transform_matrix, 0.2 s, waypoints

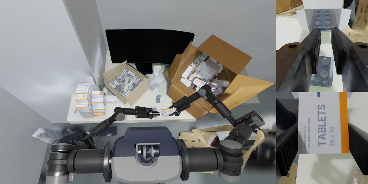R 406 -230 58, -5 50 -87, 99 10 0, 51. L 392 -130 57, 9 -90 -43, -100 -10 0, 14. Camera -93 34 1283, 49 -1 -87, -2 -100 0
right matrix: -0.085 0.995 -0.054 0.406 0.861 0.100 0.499 -0.230 0.502 -0.004 -0.865 0.058; gripper: 0.051
left matrix: 0.043 -0.995 0.086 0.392 -0.433 -0.097 -0.896 -0.130 0.901 0.001 -0.435 0.057; gripper: 0.014

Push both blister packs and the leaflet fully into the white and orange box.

right matrix: -0.083 0.995 -0.055 0.405 0.859 0.099 0.502 -0.228 0.504 -0.006 -0.863 0.058; gripper: 0.049
left matrix: 0.047 -0.995 0.088 0.391 -0.436 -0.100 -0.895 -0.127 0.899 0.003 -0.438 0.057
